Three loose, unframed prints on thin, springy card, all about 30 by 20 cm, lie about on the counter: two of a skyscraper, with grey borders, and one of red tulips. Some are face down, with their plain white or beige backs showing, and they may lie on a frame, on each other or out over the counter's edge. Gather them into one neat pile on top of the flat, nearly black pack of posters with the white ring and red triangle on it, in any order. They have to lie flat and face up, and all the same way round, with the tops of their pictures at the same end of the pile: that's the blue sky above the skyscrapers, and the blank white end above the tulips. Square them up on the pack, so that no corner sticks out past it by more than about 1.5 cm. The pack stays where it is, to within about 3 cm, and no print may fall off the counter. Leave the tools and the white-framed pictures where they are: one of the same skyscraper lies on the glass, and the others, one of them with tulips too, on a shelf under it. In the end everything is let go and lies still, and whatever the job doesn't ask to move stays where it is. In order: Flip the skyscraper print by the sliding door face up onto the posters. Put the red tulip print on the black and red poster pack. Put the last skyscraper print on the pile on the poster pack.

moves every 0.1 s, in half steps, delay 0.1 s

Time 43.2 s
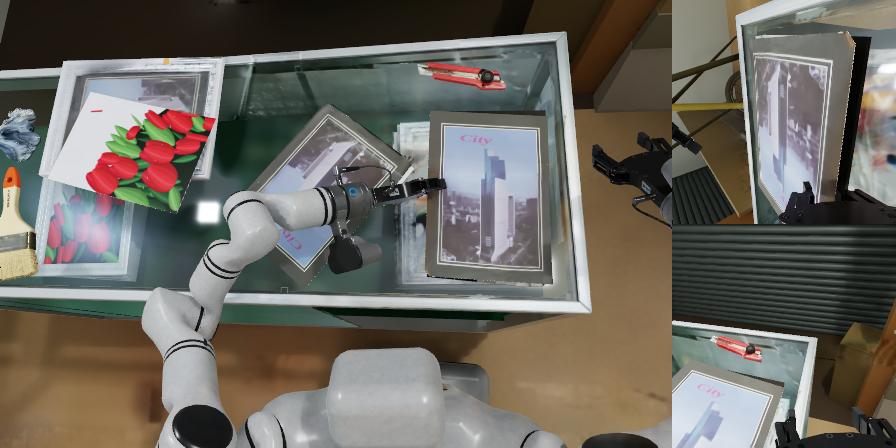C573 R579686325481559579597500523062e600681231 L514705318579554528443582504025e413685263

L460498506
L462466494
L459430484
L470450492
L490490497
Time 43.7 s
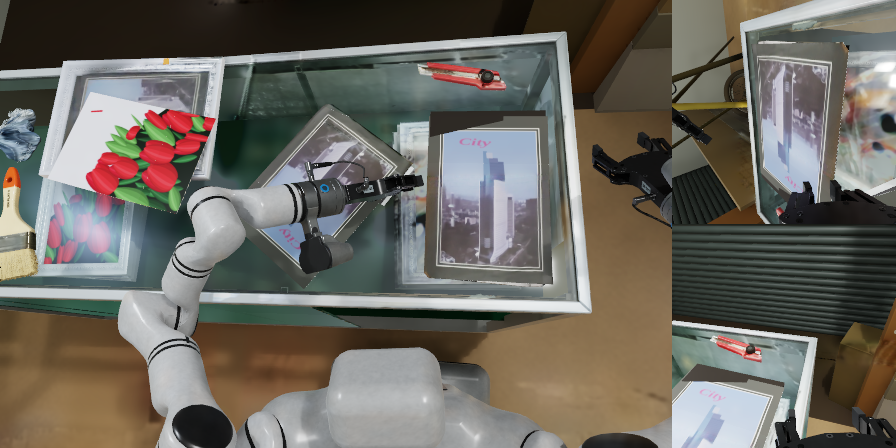C573 R579686325481559579597500523062e600681231 L504696318579555529442581504025e407681264

L498504496
hold
hold
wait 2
L470500496500492498500
L440500494502484494500
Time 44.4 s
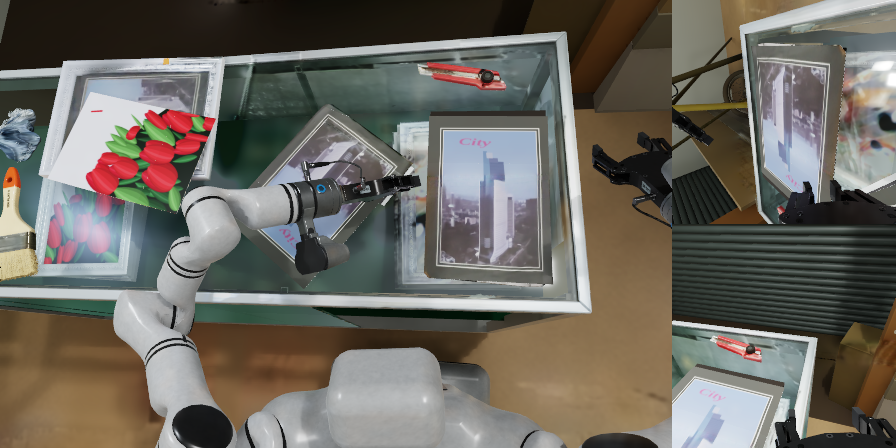C573 R579686325481559579597500523062e600681231 L502695317578555529442581505025e405680263

L424500493502478494500
L448502493500486496500
L448500495502486496505
L436498494502482494505
L424500491502478494500
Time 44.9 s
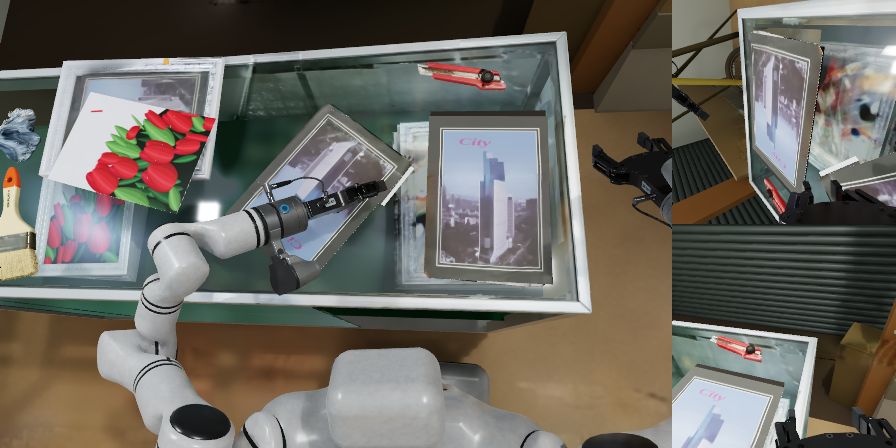C573 R579686325481559579597500523062e600681231 L489695316576551540444583499026e398684251

L448502493502486496500
L448502491502486496500
L436496492502482494500
L424500491500480494500
L448502493500486496500
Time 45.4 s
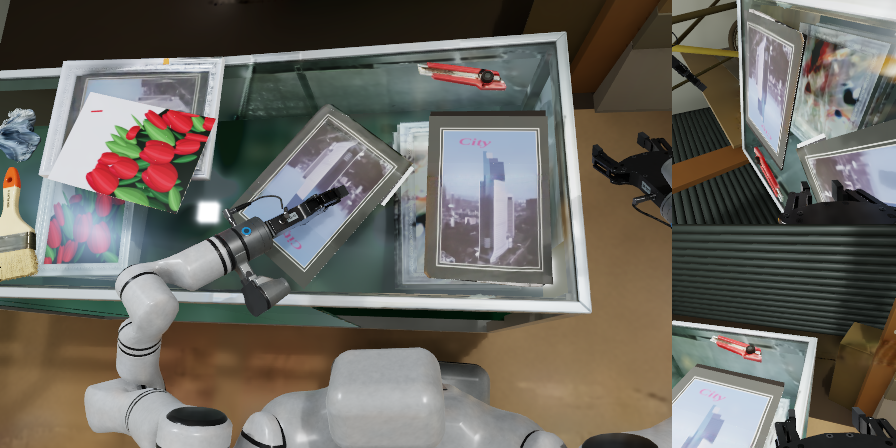C573 R579686325481559579597500523062e600681231 L472694314570547554449586492029e393687232

L450502493500484494500
L438496492502482492500
L426500492502480492500
L450500493500486496500
L450500493500484494506
